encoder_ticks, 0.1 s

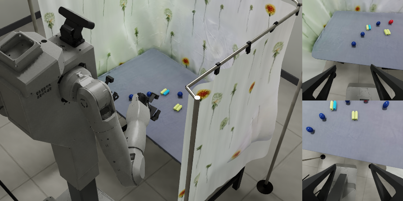R joints 5 -28 29 114 -73 -54 -59, 443 -137 186, 43 4 -90, 9 -100 0, 89. L joints -19 24 -24 -115 37 31 -38, 431 155 171, 74 2 -67, 2 -100 0, 89. Torso joints -127. Base. Head 0 40. Camera -794 -1207 1989, 53 45 -72, 65 -76 0
2105,1728,2375,3350,1217,1430,1371,89,1827,2325,1770,744,2468,2406,1611,89,-127,0,0,2048,2048,2502

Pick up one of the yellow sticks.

2104,1728,2376,3350,1218,1430,1371,89,1827,2325,1770,744,2468,2406,1611,89,-127,10,-1,2048,2048,2502
